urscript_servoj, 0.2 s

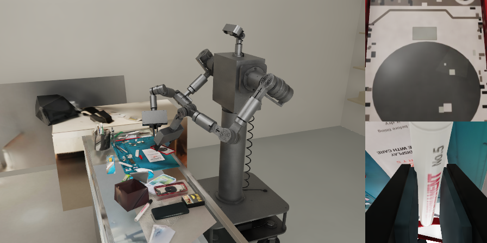R joints 141 -93 49 69 52 -80 -34, 466 -110 97, 12 59 -80, -98 21 1, 10. L joints -124 -94 147 -85 -29 73 4, 477 56 97, 24 -51 -83, -91 -42 0, 70. Camera 946 1675 856, -32 -88 -34, -94 34 0
servoj([2.4594, -1.6203, 0.8512, 1.2107, 0.9158, -1.3942, -0.5893]) # right
rq_move(224) # right
servoj([-2.1593, -1.6431, 2.5642, -1.4908, -0.5055, 1.2694, 0.0720]) # left
rq_move(37) # left

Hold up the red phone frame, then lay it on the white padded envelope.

servoj([2.4675, -1.6246, 0.8499, 1.1958, 0.9294, -1.3977, -0.6149]) # right
rq_move(255) # right
servoj([-2.1469, -1.6433, 2.5634, -1.5071, -0.4869, 1.2622, 0.0553]) # left
rq_move(79) # left
